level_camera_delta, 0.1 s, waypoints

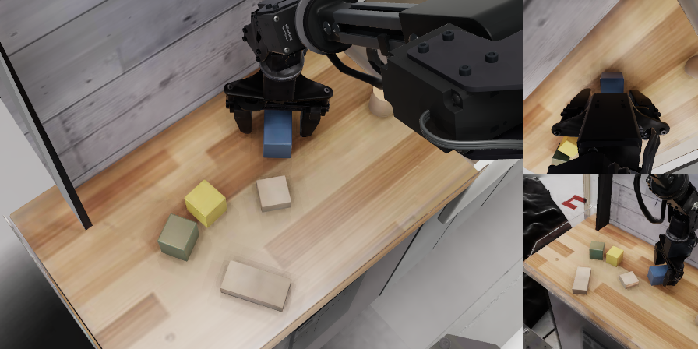R 18 541 338, -2 100 1, 100 2 -4, 49. Camera 568, 0 89 46, 100 -1 0

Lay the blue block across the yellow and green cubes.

R500504499499501499469
